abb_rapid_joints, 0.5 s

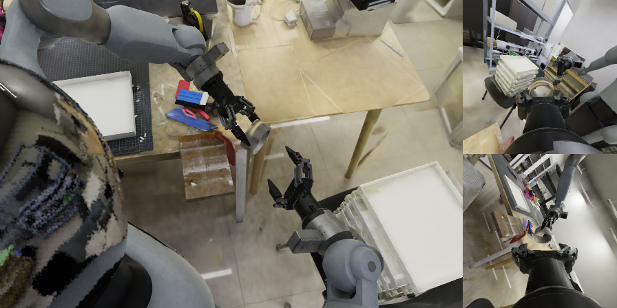R joints -76 52 19 123 -26 13 -35, 430 -43 205, 57 79 -23, 49 -10 87, 102. L joints 146 58 -62 -68 -105 -6 71, 483 39 186, -24 -87 -43, -90 4 44, 82. Camera 9 -168 950, 45 26 -86, 51 -86 0
T_ROB_R: MoveAbsJ [-75.9,52.5,19.1,122.9,-26.0,13.3,-34.8], vmax, fine, tool0;
T_ROB_R: g_MoveTo 101.8;
T_ROB_L: MoveAbsJ [145.6,58.3,-62.4,-67.6,-105.3,-6.1,71.5], vmax, fine, tool0;
T_ROB_L: g_MoveTo 81.9;

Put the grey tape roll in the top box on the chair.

T_ROB_R: MoveAbsJ [-72.7,52.9,17.0,121.8,-27.1,14.4,-36.0], vmax, fine, tool0;
T_ROB_L: MoveAbsJ [146.1,57.1,-63.2,-70.9,-107.2,-6.7,68.8], vmax, fine, tool0;
T_ROB_L: g_MoveTo 40.6;
